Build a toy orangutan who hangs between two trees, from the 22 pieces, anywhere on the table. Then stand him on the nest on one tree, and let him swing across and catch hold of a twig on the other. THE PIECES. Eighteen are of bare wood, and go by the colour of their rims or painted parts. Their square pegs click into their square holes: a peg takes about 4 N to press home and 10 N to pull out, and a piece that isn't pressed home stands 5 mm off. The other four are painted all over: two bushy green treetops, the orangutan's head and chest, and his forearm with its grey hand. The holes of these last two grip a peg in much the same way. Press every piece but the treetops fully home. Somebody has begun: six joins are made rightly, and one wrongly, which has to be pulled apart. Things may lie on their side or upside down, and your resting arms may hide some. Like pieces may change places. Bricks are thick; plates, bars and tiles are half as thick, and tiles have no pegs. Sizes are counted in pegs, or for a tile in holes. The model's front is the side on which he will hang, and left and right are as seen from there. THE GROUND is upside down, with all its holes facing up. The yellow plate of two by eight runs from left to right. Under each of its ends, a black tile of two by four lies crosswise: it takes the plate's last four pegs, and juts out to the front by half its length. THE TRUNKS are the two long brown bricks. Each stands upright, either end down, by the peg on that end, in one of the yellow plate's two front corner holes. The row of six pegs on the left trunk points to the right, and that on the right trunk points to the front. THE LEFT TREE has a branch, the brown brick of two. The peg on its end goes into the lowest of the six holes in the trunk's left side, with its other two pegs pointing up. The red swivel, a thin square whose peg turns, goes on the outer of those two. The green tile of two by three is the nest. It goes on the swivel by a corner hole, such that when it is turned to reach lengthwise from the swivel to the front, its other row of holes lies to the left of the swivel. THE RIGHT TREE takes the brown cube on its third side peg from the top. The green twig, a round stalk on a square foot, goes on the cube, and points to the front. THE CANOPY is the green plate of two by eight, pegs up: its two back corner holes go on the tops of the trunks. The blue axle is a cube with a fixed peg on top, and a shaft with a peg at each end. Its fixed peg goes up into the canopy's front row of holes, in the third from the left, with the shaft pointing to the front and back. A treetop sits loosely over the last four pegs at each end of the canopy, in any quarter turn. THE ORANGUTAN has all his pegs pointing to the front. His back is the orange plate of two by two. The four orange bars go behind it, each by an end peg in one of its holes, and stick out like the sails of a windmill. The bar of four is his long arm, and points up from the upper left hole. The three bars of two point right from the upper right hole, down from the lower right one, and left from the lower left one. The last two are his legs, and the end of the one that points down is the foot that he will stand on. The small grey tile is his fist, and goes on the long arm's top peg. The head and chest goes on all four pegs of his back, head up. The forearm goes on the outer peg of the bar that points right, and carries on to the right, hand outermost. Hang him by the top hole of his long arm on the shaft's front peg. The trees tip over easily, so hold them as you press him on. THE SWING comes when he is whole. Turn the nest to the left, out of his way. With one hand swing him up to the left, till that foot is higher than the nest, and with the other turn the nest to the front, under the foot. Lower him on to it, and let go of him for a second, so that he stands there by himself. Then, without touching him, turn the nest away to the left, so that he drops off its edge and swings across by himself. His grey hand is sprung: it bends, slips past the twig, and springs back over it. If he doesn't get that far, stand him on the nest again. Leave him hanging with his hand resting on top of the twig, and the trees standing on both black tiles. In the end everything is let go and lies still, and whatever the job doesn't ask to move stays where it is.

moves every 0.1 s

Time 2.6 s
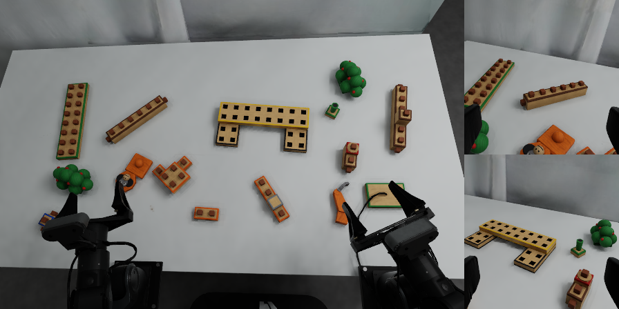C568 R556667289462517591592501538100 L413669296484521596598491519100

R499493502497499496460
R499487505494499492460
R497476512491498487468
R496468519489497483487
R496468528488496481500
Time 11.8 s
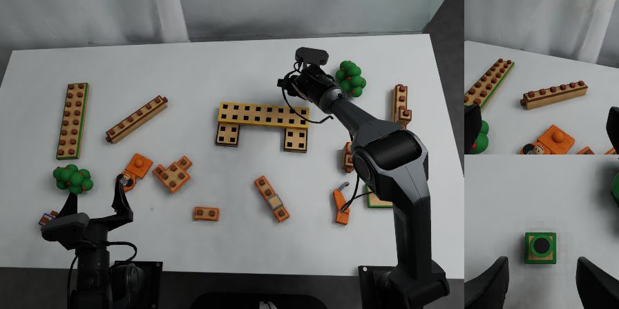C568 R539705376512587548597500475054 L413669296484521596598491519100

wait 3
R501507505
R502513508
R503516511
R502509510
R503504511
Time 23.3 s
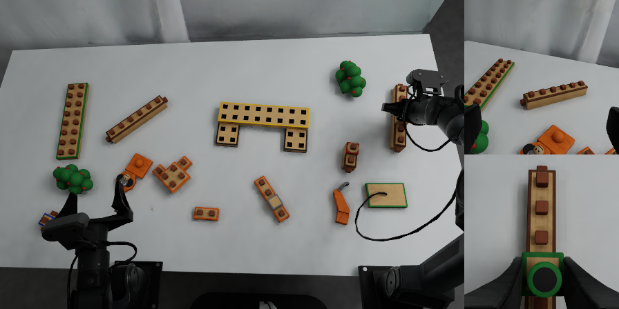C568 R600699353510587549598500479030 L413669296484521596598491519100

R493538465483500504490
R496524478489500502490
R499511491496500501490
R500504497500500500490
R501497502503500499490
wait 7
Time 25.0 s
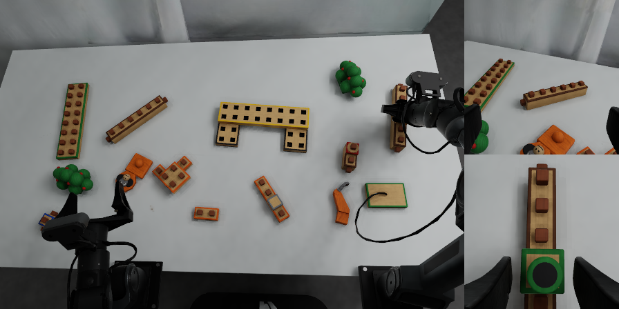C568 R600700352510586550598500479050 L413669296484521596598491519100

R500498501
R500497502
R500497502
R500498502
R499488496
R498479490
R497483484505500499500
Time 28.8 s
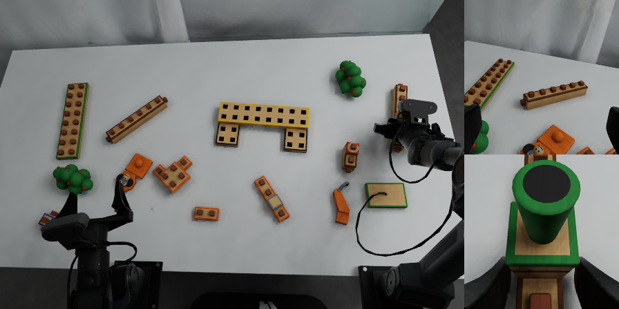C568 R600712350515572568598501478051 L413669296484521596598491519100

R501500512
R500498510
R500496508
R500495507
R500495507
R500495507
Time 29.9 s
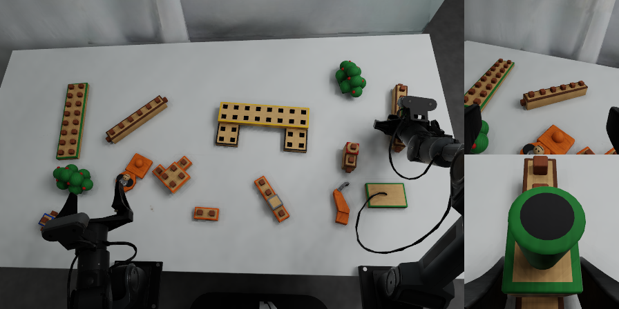C568 R601712353515571569598501478051 L413669296484521596598491519100

hold
hold
hold
R500500500500500500460
R500500500500500500460
R500500500500500500464
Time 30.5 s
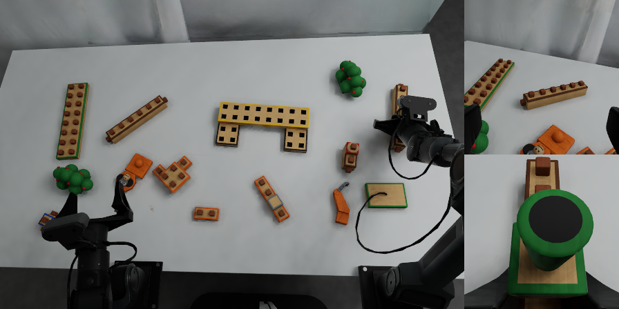C568 R601712353515571569598501478031 L413669296484521596598491519100

R500500499500500500470
R500500499500500500470
R500500500500500500470
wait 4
R499486500500499500490 L504499502496503500470
R498472500500498499490 L508499505492505500470
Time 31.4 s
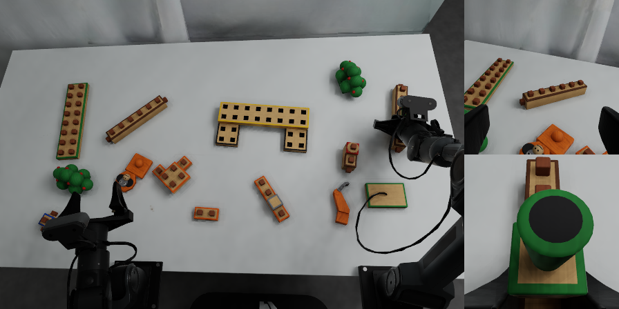C568 R600711353514572568598500479031 L414669296485523596598491517080

R490463501499492494490 L515497509487509501483
R484458504500486490490 L520496512484512502500
R479462505500481487490 L525496515482515501500
R478468504499480486490 L527497516482516501500
R479471502499480484490 L528499518483516501500
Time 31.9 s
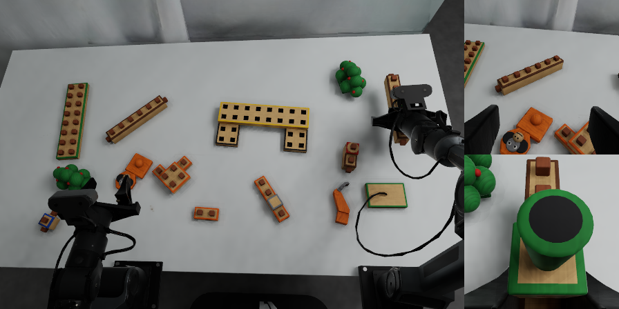C568 R594698353509572569599488499031 L422667301501543590600496500071

R480472501499480484490 L529499519484517501500
R480472500500480483490 L532499520484518500500
R480471500500480483490 L534499521485520499500
R481471499501480483490 L537499523487521498500
R482471498501480483490 L539499524488521498500
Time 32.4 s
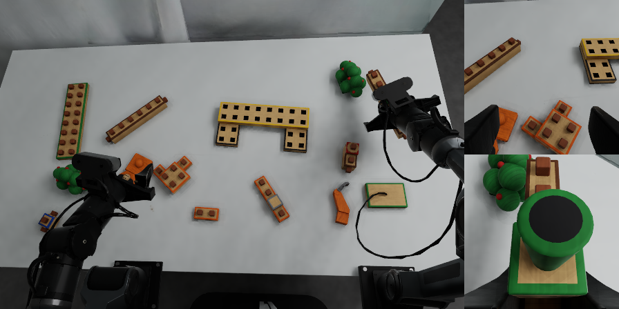C568 R585689352505572569591468527031 L436666310523561576597494475071

R488478500501486489490 L527499516492514498500
R489479499501487489490 L528500515493514498500
R488477498502487489490 L532503518492516498500
R490479498502489491490 L529503516493514498500
R490478499502489489490 L531503517494514497500
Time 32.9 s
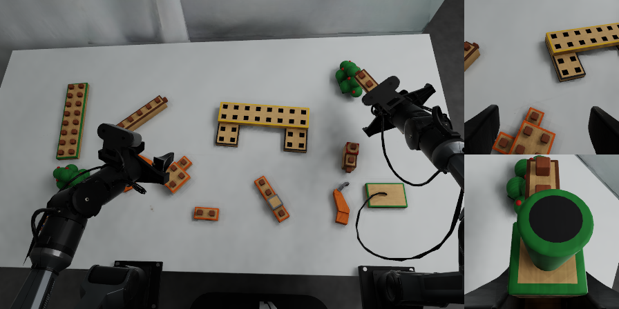C568 R580683351503572569578455544031 L447667317538568563590489458071

R490477498502488488490 L534505518494516496500
R490478498502489489490 L532503517495515496500
R491477497503489489490 L535505517495516496500
R491477496503488488490 L538507518495516495500
R492477496502488488490 L537507518496516495500
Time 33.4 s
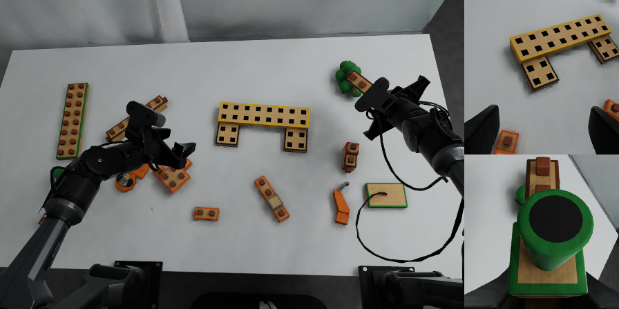C568 R576676349502572569563445555031 L460670325552570549579481442071

R492478496502488488490 L538508518496515494500
R492478495502489488490 L540509518497515494500
R492477495503489488490 L542510518497516493500
R493476494503489487490 L542512518498516492500
R494476494503489487490 L542513518498515492500
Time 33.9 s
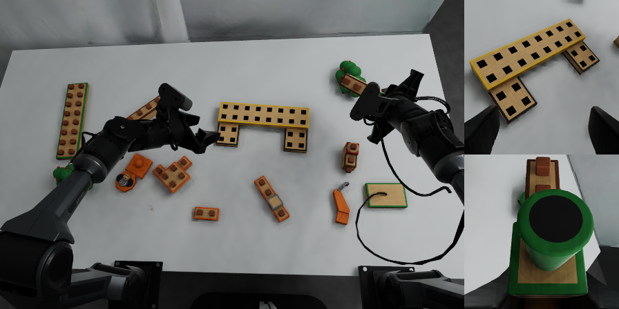C568 R573670346503571570543436564031 L474675334565567535565474429071

R494477494503489487490 L542514516499515492500
R496482497503492491490 L530508510499511494500
R496483497502492491490 L529509509500510493500
R496483496502491490490 L533512511500510492500
R494481495502490488490 L539516514501512491500
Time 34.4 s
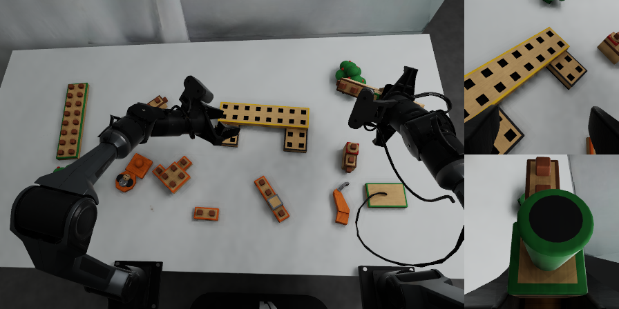C568 R571665343503571570525431568031 L487681341575562525553469421071

R496484498502493491490 L529511508500509493500
R495489501502493491490 L528512508501508493500
R494492502501491490490 L531514509502508492500
R492493503501489489490 L537519512502509491500
R494494503501492492490 L528513507501507493500
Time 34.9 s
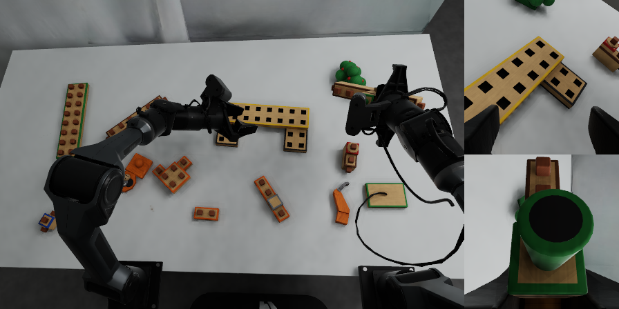C568 R568663343503571571508429570031 L498690346581555519542467416071

R492497505500491490490 L517504501500505495500
R488500506499488486490 L509497498500503496500
R485502507498485483490 L506495497500503497500
R485503508498483482490 L506496497500502497500
R485503508498483481490 L505496497500502497500
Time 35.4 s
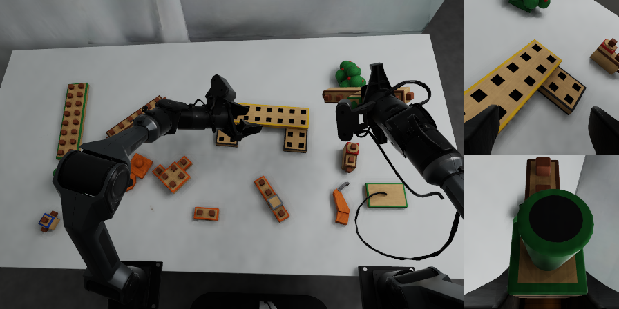C568 R563665345503572569481433572031 L500690346583553517540466415071

R485503507499483481490 L504497497
R484503507499484481490 L503498498
R484502507499484481490 L502500499
R484502507499483482490
R484502507499483482490
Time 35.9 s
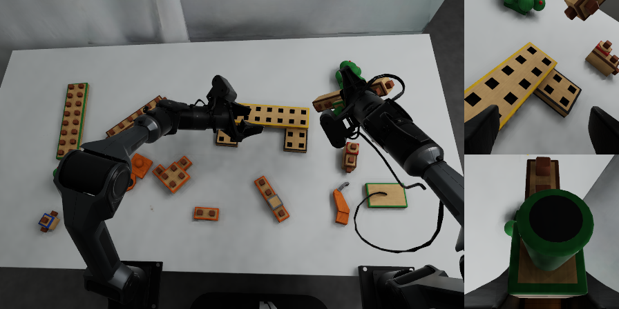C568 R555667347504574567449444565031 L501690346584552516538465414071

R484502506499483481490
R484502506500483481490
R484502506500484481490
R484501506500484481490
R483501506500483481490
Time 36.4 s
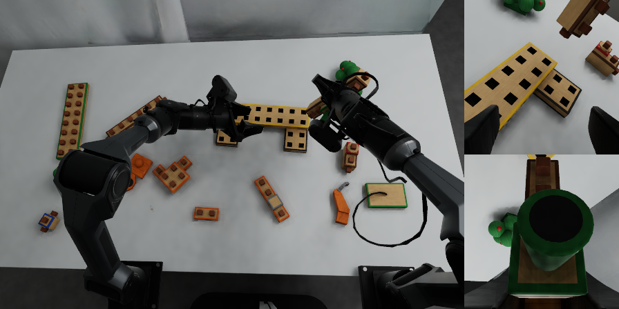C568 R548669349505574567423461550031 L501690346584552516538465414071

R483501506501483481490
R483501505501483481490
R483501505501484480490
R483500505501484480490
R483500505502484480490
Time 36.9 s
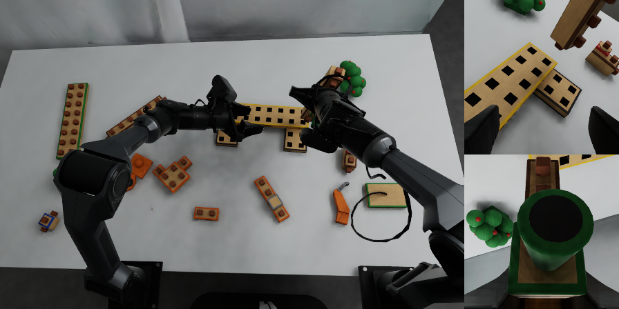C568 R540671350507573568406482529031 L501690346584552516538465414071

R487505504502487484490
R492508504502491489490
R496509503501495492490
R497508502501496494490
R497509501500496495490
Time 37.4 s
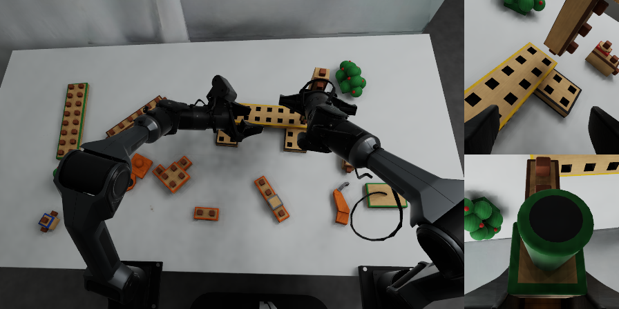C568 R536674351508571570402495517031 L501690346584552516538465414071

R497509501500497496490
R497510500500497496490
R497510500501497496490
R499507500501498497490
R500505500
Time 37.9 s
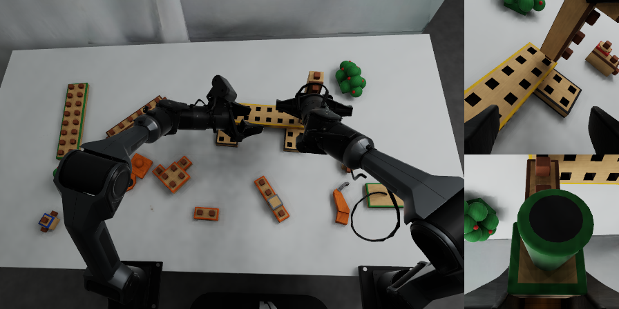C568 R535677352508571570401498514031 L501690346584552516538465414071

R501502500
R501502500
R501502499
R501502499
R501502500
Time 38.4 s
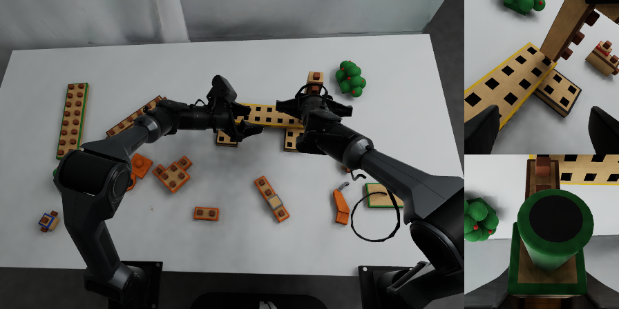C568 R535677351509571570401499513031 L501690346584552516538465414071

hold
hold
hold
hold
R500503499
R499505497499499500490
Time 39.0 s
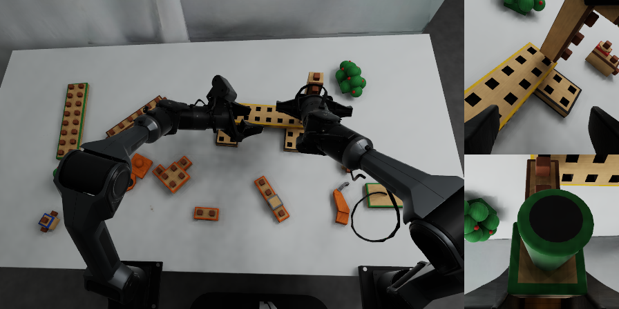C568 R535678351509571570401499513031 L501690346584552516538465414071

R498505498
R498503499
hold
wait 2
R498501499
R497502499
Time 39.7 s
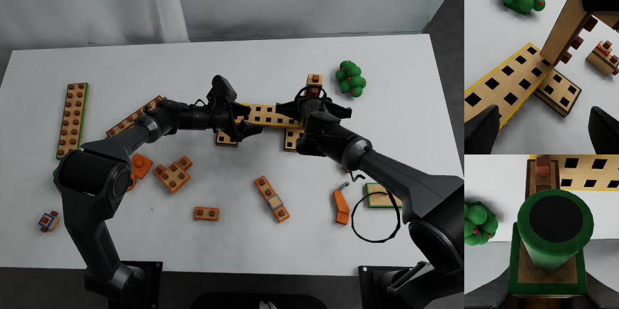C568 R534679351508571570401499513031 L501690346584552516538465414071

R498503499
R499504500
R500504500
R500504500
R500504500
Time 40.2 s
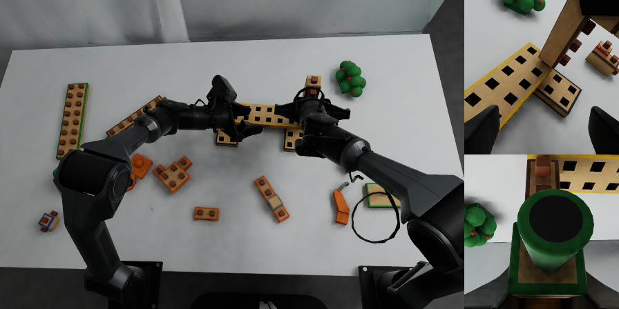C568 R534679351508571570401499512031 L501690346584552516538465414071

R500505501
R500505501
R500506502
R500506502
R500506502
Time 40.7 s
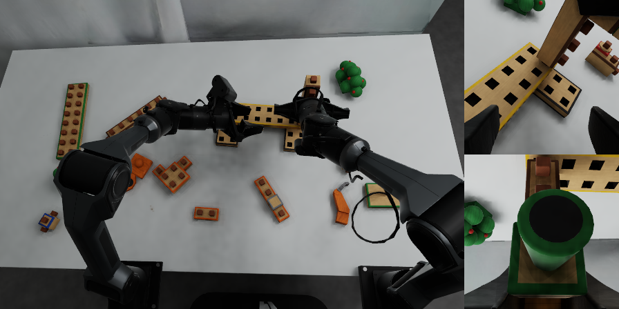C568 R534679351508570571401499511031 L501690346584552516538465414071

R500506502
R500506502
R501506501
R501506501
R501506501
R500505500
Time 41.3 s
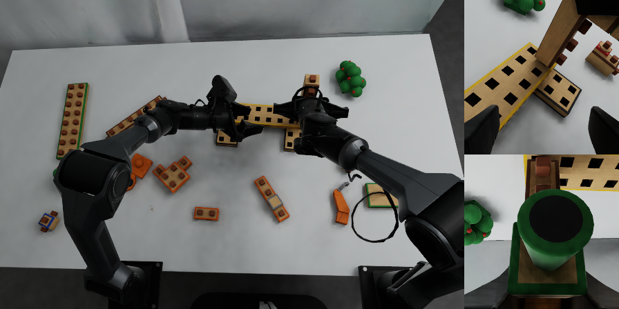C568 R533679352507570571401499511031 L501690346584552516538465414071

R500505499
R501505499
R501505499
R501504499
R501504499
R501504499
R501504499
R501503499
R501503499
R501503499
R501503499
R501503499
R501503499
R501503499
R501500498
R502497497
R502494497
R503492496
R503493496
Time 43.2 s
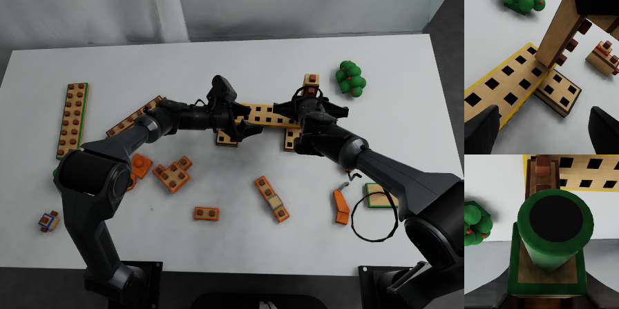C568 R533679352507571570401499511031 L501690346584552516538465414071

R503493497
R502493498
R502493498
R502493498
R502493498
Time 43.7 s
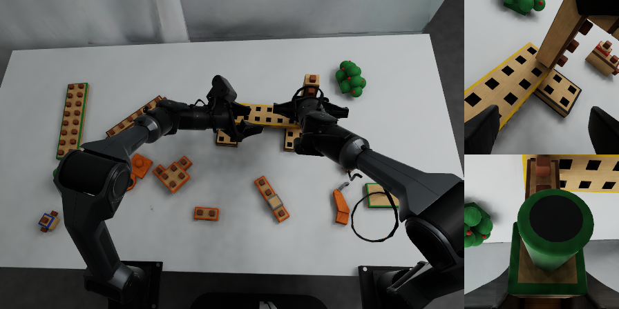C568 R533679352507571570401498511031 L501690346584552516538465414071

R502493498
R502494499
R502494500
R502495500
R502495500
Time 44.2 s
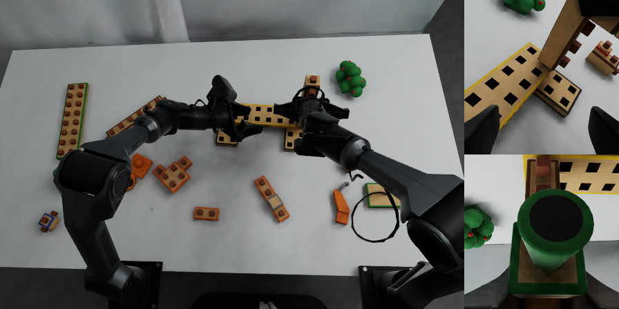C568 R533679351507572569401498512031 L501690346584552516538465414071

R501495501
R500495502
R499496502
R499496502
R498496502
R498496502
R498497502
R498497502
R498497502
R499498501
R499498501
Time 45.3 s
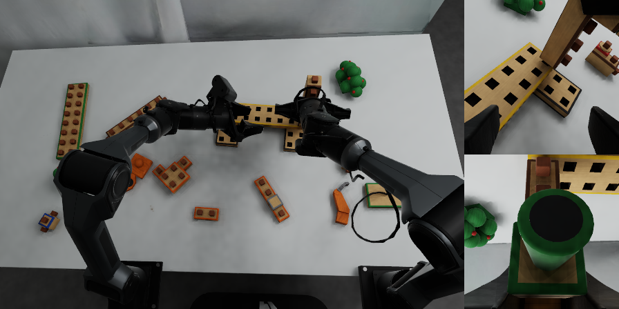C568 R534679351508571569401499512031 L501690346584552516538465414071

R499498501
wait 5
R500501501
R501501502
R501503501
R500505501
R501506500
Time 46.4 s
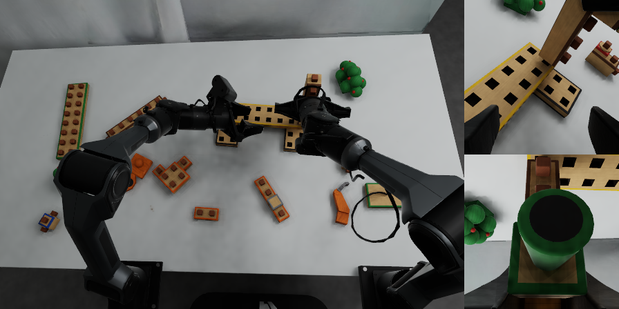C568 R534678351508571570401499512031 L501690346584552516538465414071

R500507500
R500509500
R501510500
R501511500
R501511500
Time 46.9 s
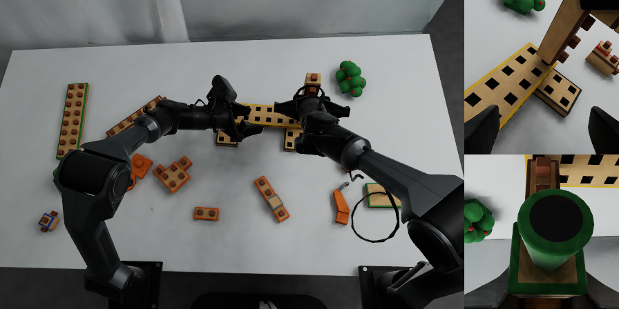C568 R534678352507570571401499512031 L501690346584552516538465414071

R501511501
R501510501
R501509501
R501507501
R501507501
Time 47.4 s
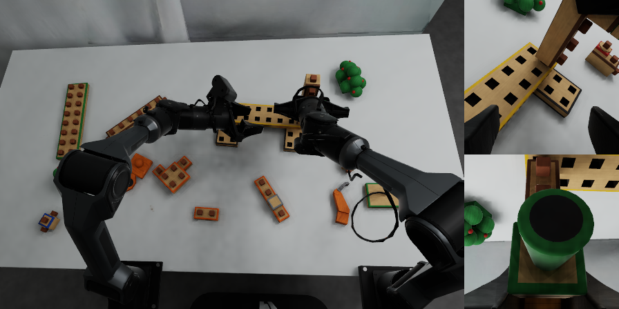C568 R534679352508570571401499512031 L501690346584552516538465414071

R501506501
R501506501
R501506500
R501506500
R501505499
R501505499
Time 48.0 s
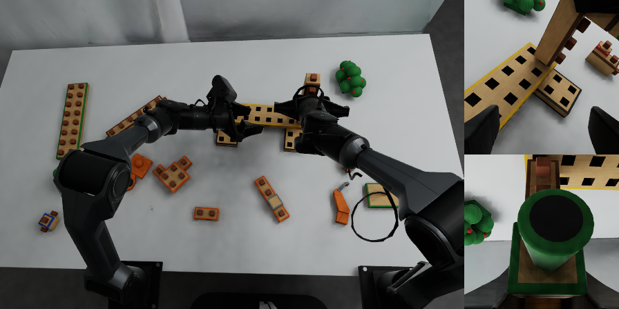C568 R534680353507570571401499512031 L501690346584552516538465414071

R501505498
R501504499
R501504499
R501504499
R501504499
R500504499
R500503499
R500503499
R500503499
R500503499
R500503499
R500503499
R501502499
R500502499
R500502499
R501502499
R500502499
R500502499
R500502499
R501499498
R501497496
R501494495
R501492495
R501492495
R502493496
R502493497
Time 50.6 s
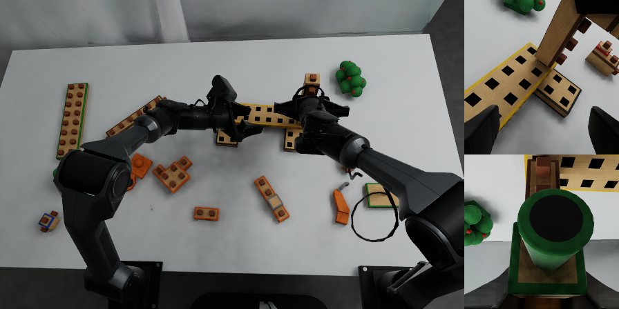C568 R533679352507571570401499511031 L501690346584552516538465414071

R502493497
R502493497
R502493497
R502493498
R501493499
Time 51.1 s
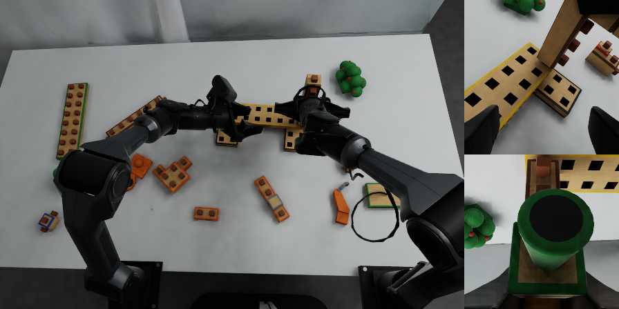C568 R534679351507572569401498512031 L501690346584552516538465414071

R501494500
R500494500
R499495501
R499495501
R498495502
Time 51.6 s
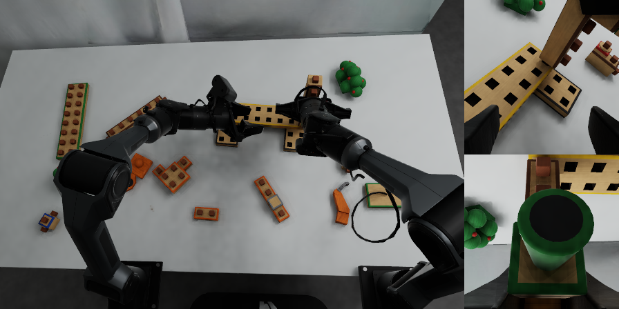C568 R535679351508572569401499513031 L501690346584552516538465414071

R498495502
R498495502
R498496502
R498496502
R498497502
R498497502
R498497502
R499498501
R499498501
R499499501
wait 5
R500502500
R500503500
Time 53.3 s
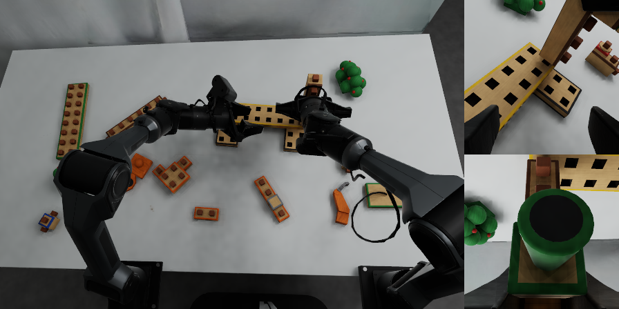C568 R535678351508571570401499512031 L501690346584552516538465414071

R500504500
R500506500
R499508499
R499509499
R499510499
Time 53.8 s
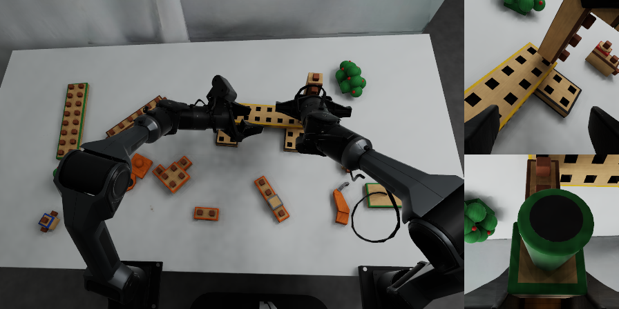C568 R534678352508570571401499513031 L501690346584552516538465414071

R499510500
R499510500
R500510500
R500509501
R500507501
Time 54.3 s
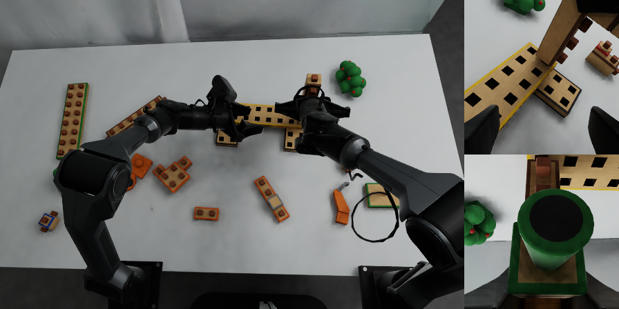C568 R534679352508570571401499512031 L501690346584552516538465414071

R500507501
R500506500
R500506500
R501506500
R501506500
R500506500
R500505500
R500505500
R500505499
R501505499
R501504499
R501504499
R501504499
R501504499
R501504499
R501503499
R501503498
R501503499
R501503499
R501503499
R501503499
R501503499
R500502499
R501502499
R501502499
R500502499
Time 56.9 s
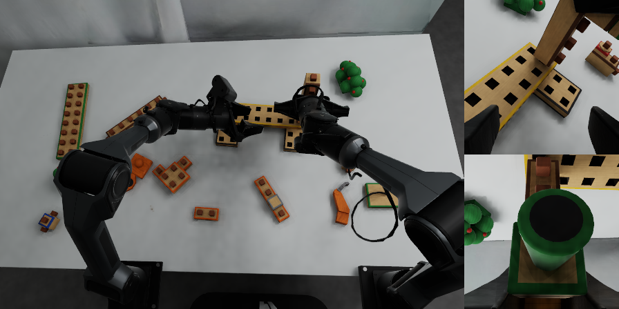C568 R534680353507570571401499512031 L501690346584552516538465414070

R500502499
R501502499
R500502499
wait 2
R501499498
R501496497
R501493497
R501491496
R501491496
R500492497
R501492498
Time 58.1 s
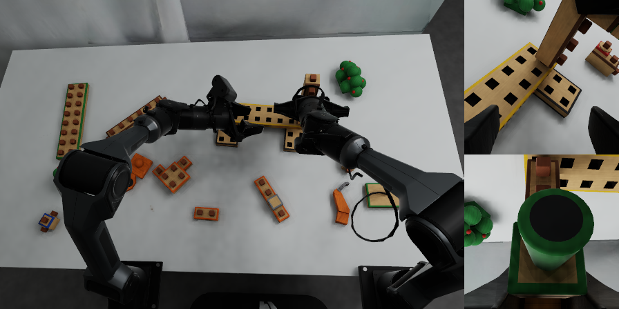C568 R533679352507571570401499511031 L501690346584552516538465414070

R501492499
R502492499
R502492499
R501492499
R501493500
